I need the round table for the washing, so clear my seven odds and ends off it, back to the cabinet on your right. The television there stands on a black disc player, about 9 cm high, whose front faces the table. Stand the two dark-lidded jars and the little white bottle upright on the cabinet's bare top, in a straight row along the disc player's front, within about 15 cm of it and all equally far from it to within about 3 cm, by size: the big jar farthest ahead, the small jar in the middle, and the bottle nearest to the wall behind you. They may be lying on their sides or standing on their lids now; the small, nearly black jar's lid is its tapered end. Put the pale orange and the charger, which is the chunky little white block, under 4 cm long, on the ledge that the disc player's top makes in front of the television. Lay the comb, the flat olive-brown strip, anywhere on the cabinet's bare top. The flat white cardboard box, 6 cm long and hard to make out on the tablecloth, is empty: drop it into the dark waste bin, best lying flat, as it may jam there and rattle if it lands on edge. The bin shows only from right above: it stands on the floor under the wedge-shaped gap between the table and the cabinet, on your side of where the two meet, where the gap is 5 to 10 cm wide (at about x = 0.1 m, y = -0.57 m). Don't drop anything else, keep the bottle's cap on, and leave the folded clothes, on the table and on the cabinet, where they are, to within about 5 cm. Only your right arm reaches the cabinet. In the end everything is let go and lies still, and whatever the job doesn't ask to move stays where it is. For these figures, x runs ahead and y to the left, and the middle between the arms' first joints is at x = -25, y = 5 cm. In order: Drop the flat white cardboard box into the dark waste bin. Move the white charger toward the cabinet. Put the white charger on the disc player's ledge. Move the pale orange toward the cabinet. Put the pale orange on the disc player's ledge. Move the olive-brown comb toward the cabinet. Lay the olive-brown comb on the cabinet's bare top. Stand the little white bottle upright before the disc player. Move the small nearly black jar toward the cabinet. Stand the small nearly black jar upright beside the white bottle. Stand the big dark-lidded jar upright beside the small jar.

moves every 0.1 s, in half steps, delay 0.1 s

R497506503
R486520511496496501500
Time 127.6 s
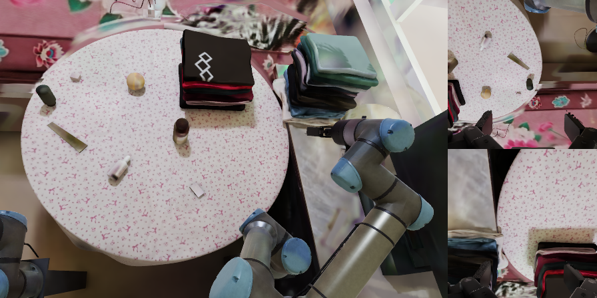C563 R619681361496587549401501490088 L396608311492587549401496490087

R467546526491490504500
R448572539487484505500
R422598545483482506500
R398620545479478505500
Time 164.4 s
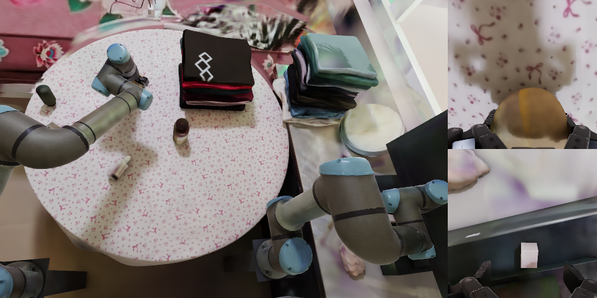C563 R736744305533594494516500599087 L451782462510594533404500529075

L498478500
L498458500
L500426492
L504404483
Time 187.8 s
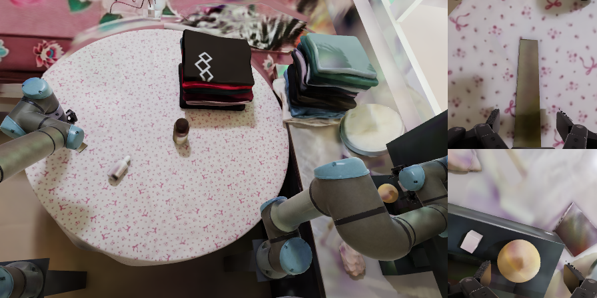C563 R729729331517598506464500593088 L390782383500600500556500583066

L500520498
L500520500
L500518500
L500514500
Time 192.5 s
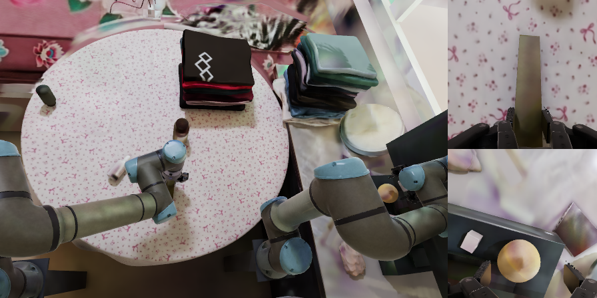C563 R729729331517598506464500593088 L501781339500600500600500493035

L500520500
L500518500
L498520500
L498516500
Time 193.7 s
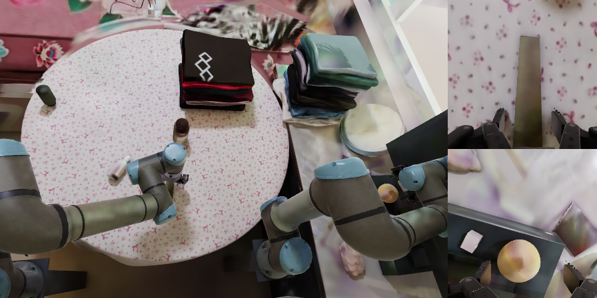C563 R729729331517598506464500593088 L501785339499600499600501493060

L488404511500500500527
L476388520500500500526
L467382524502500500514
L454384533
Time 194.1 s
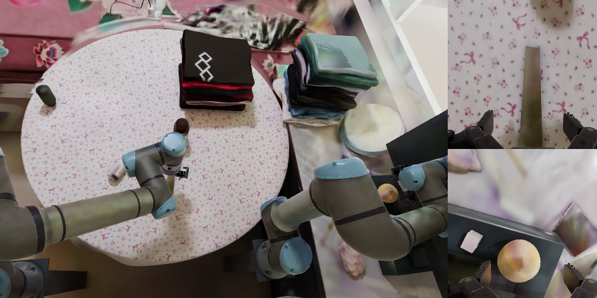C563 R729729331517598506464500593088 L498768341499600499600501493086

L449392537
L449410537
L452420534
L470454521
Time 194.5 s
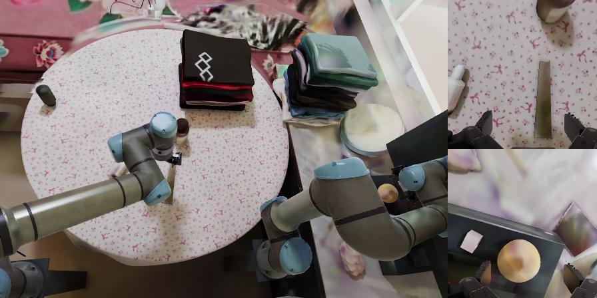C563 R729729331517598506464500593088 L490751347499600500600501493087

L486476511
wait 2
L497500507
L488506526506498499500
L473516552512496497500
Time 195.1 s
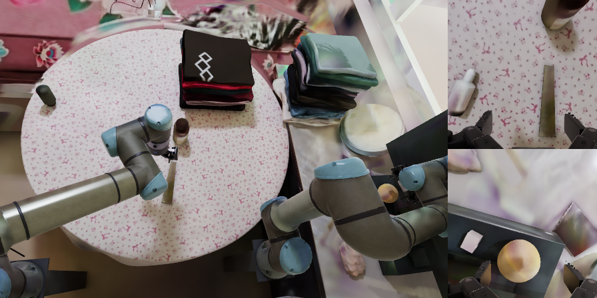C563 R729729331517598506464500593088 L487747350499600500600501493087

L452530577518494496500
L435538598521492495500
L414542615526490496500
L396542627530486497500
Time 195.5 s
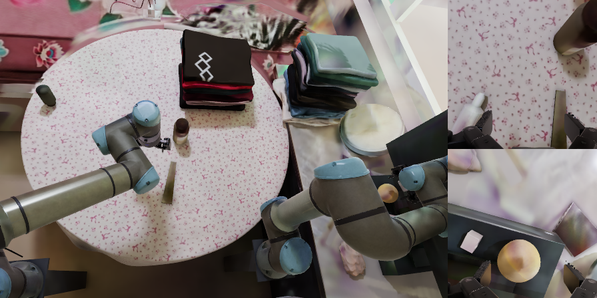C563 R729729331517598506464500593087 L478751364502599512600499497087

L375540630535484500500
L354536629537482501500
L333530621540480503500
L319524613540476505500
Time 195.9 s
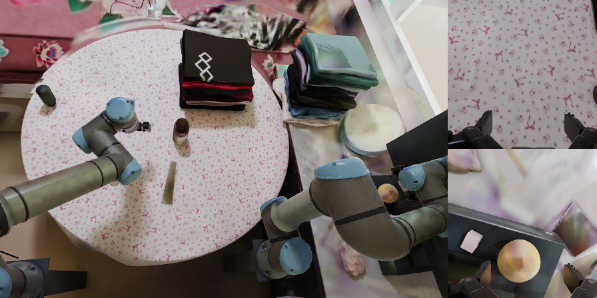C563 R729729331517598506464500593087 L456758387500594533600498506087

L307518595539474507500
L299510578537474508500
L295502556535474510500
L301496537533474511500
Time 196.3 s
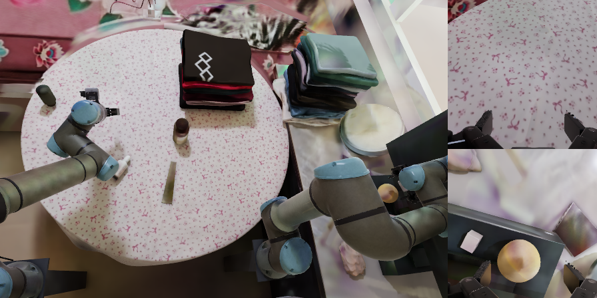C563 R729729331517598506464500593087 L421760404490583554598498521087

L312492520529474512500
L327490506525476511500
L349490495523478511500
L376490488519482510500
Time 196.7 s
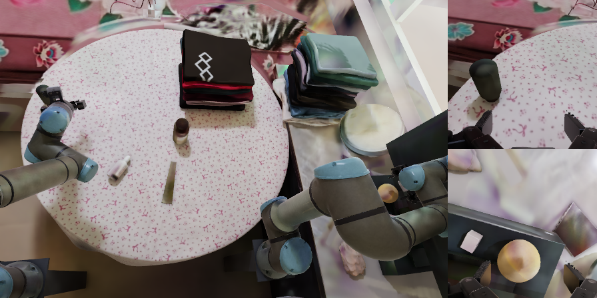C563 R729729331517598506464500593087 L388759407475571566593499536087

L407492487514486507500
L442494491507492504500
L474500494
L493502497
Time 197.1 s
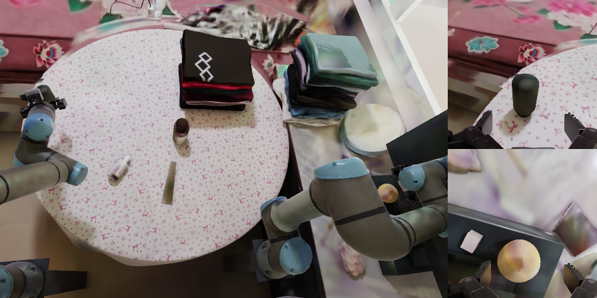C563 R729729331517598506464500593087 L373757405467564569590500543087

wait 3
R497502505
R487506522500498502500
R472510548500494502500
R452516575501488504500
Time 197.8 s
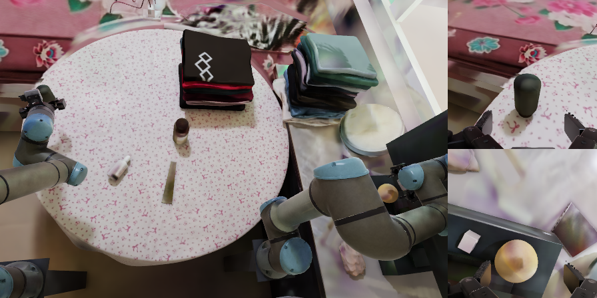C563 R728730334516598506464500593087 L372757405467564569590500543087

R433518600503486503500
R413524619501482504500
R390528635501480504500
R367534642499476504500
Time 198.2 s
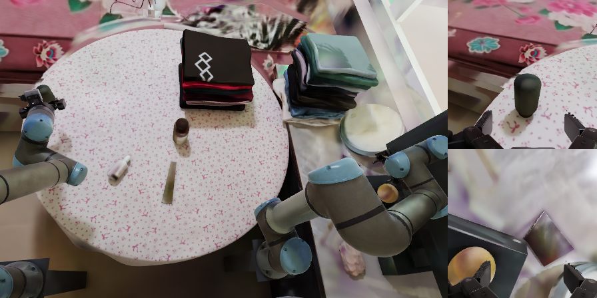C563 R715733352513599508455499589087 L372757405467564569590500543087

R341536646499474506500
R317540646499472506500
R292540639499472504500
R269544626499470504500
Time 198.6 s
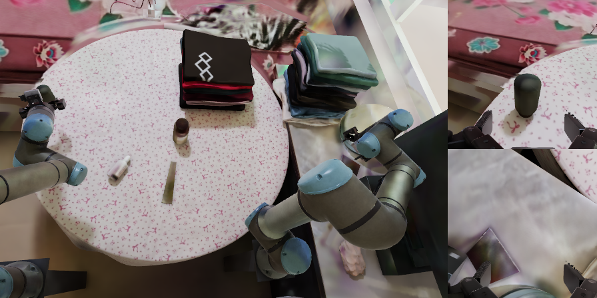C563 R691738375509599510443497582087 L372757405467564569590500543087

R248544609497468505500
R231546586495466505500
R217546563495466505500
R210548533495466505500
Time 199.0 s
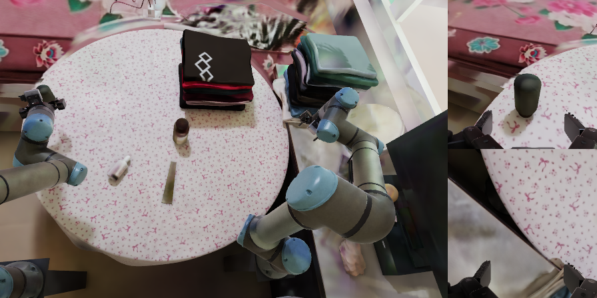C563 R641747397504599509426496567087 L372757405467564569590500543087

R205548506495466503500
R209548476495466503500
R214548448494466501500
R229546422496468501500
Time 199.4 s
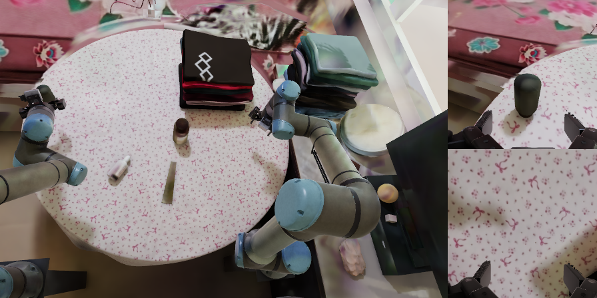C563 R588756398500600507413496550087 L372757405467564569590500543087

R244544400496468499500
R267542382496470499500
R290540369494470499500
R313538361496472499500
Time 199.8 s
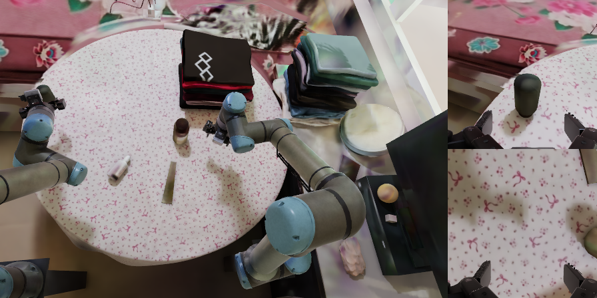C563 R543763380499600504405498532087 L372757405467564569590500543087

R339536359496474499500
R363532364498478499500
R388528374498482499500
R410522390498484499500
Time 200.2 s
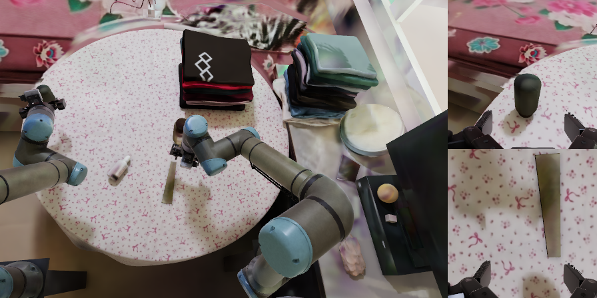C563 R514769355499600501401499516087 L372757405467564569590500543087

R433520409498486499500
R455514431498490499500
R473510457
R489504480
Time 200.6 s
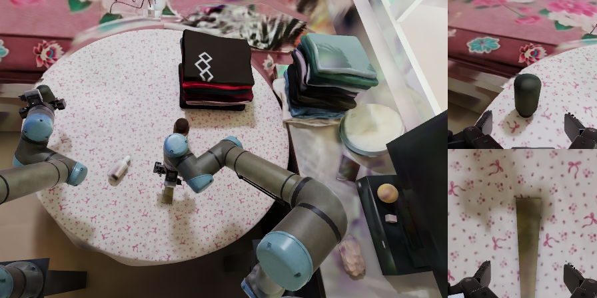C563 R502772340500600500400500509087 L372757405467564569590500543087

R499502494
hold
hold
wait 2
R500510500500498500474
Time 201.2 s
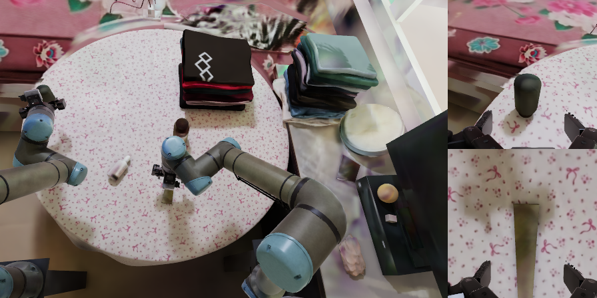C563 R501773338500600500400500508087 L372757405467564569590500543087

R498520500502498500474
R499528502502498500474
R498530500500500500488
R500530500
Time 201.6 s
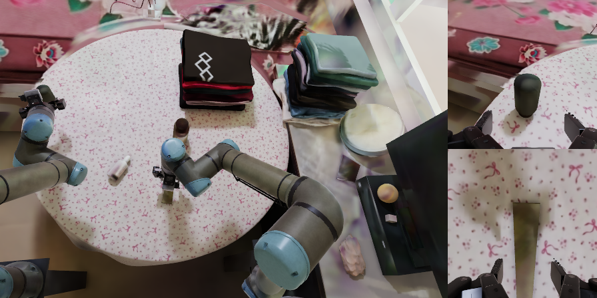C563 R501776338500600500400500508061 L372757405467564569590500543087

R500530500
R502528501
R500528502
R500530500
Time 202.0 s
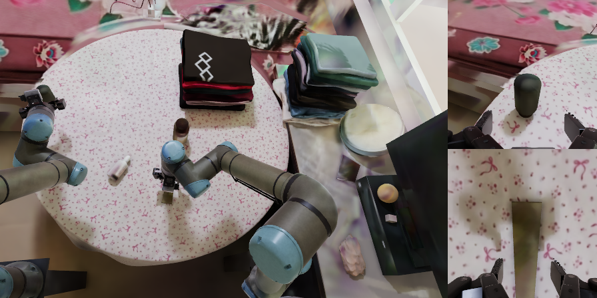C563 R501781338500600500400500508061 L372757405467564569590500543087

R500530500
R502528500
R500522500
R500518500
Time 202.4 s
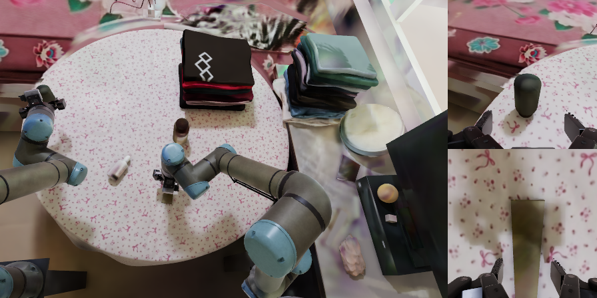C563 R501786338500600500400500508061 L372757405467564569590500543087

R500512500
R500508500
R500506500
R500506500500500498460
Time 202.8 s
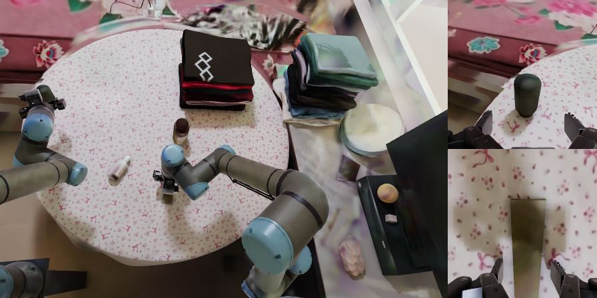C563 R501788338500600500400500508061 L372757405467564569590500543087

R500504500500500500460
R500502500500500500460
R499500502502500500460
R500498502502500500464
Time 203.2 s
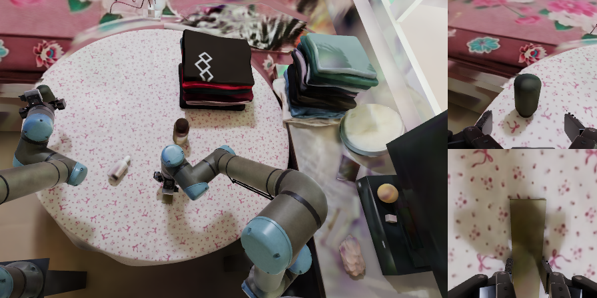C563 R501788338500600500400500508036 L372757405467564569590500543087

R500496502502500500464
R500476500500500500464
R500456500
R507426504
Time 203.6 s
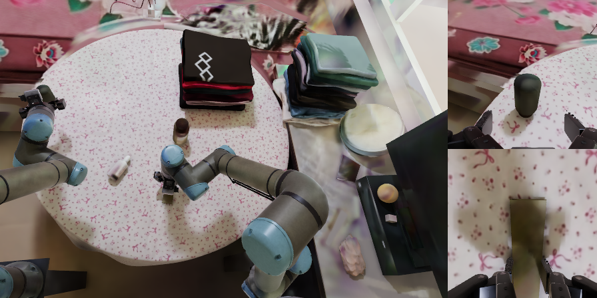C563 R501786338501600500400501508036 L372757405467564569590500543087

R518412508
R532412513
R538424514
R527456510
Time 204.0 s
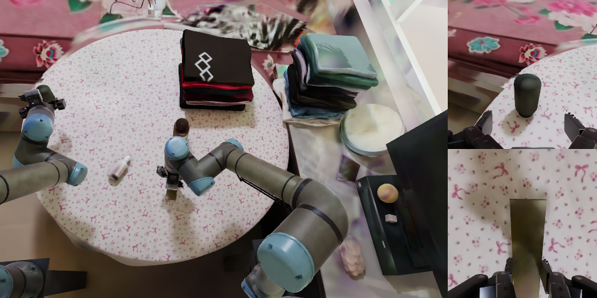C563 R505772339501600500400501508036 L372757405467564569590500543087

R512480505
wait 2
R506502507
R520502524
R544502549
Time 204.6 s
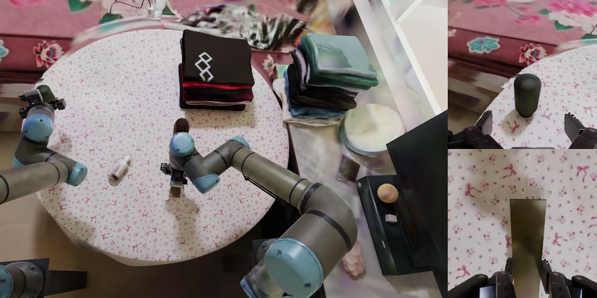C563 R508768341500600500400500508036 L372757405467564569590500543087

R571504574500502500490
R596504594
R622504609500504500490
R646504615500506500490
